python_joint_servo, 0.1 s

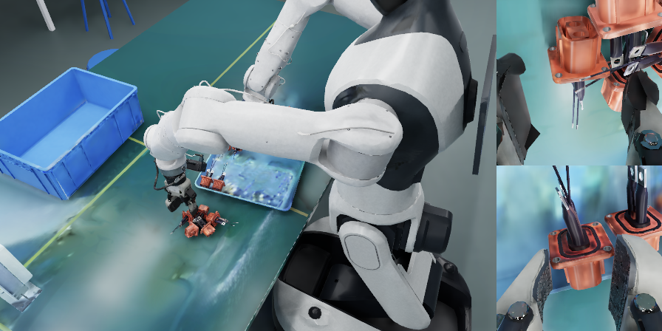R joints 27 -94 -74 -89 5 -6 1, 434 -53 52, 19 31 -93, 98 2 21, 36. L joints -12 -72 57 -64 10 -49 -36, 432 279 52, -21 14 -97, -98 -2 21, 55. Camera -48 752 980, 32 -58 -75, -88 -48 0
right.servo_j([0.479, -1.635, -1.294, -1.561, 0.082, -0.104, 0.014])
right.gripper.move(0.036)
left.servo_j([-0.216, -1.249, 0.988, -1.111, 0.171, -0.863, -0.632])
left.gripper.move(0.055)

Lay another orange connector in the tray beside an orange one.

right.servo_j([0.467, -1.630, -1.287, -1.554, 0.069, -0.097, 0.022])
right.gripper.move(0.025)
left.servo_j([-0.200, -1.252, 0.987, -1.099, 0.181, -0.859, -0.622])
left.gripper.move(0.049)
